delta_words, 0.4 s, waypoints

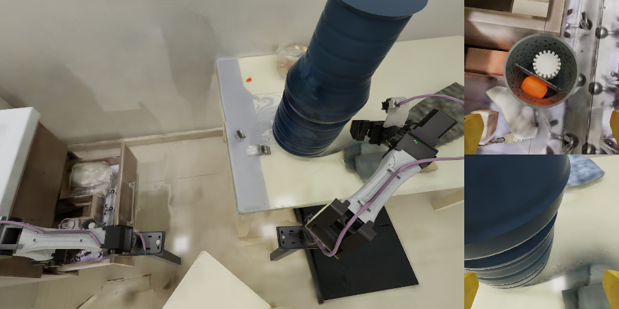R 429 591 431, -3 53 85, 100 0 3, 94. L -639 1081 183, -19 83 53, 94 0 33, 94. Camera 1286, 0 88 48, 100 0 0

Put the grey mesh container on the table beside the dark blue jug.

L left 3 down 48 away 14 tipaway 1 tipright 1
